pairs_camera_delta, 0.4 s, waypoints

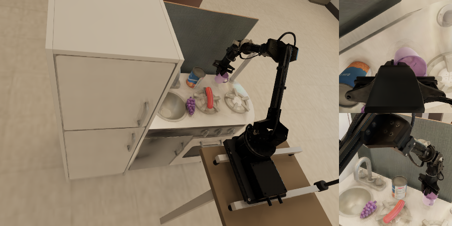R 232 -187 1029, -33 55 77, 92 37 13, 6. Camera 700, 32 -54 -78

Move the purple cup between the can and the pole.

position x=-10 y=+5 z=+12 rotation rx=+0.4 ry=+0.0 rz=-0.2 grip=-6
